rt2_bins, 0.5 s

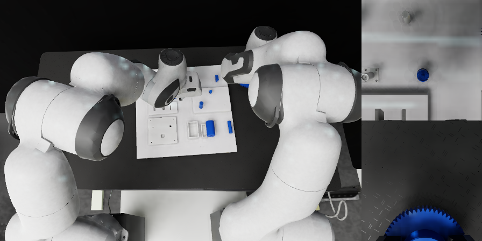R 569 -318 44, 0 0 -100, 3 -100 0, 32. L 479 -23 70, -1 0 -100, 3 -100 0, 31. Camera 15 -39 1057, 35 0 -94, -4 -100 -1

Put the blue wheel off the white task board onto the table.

0 128 128 127 128 127 128 255 129 128 128 128 128 128 148
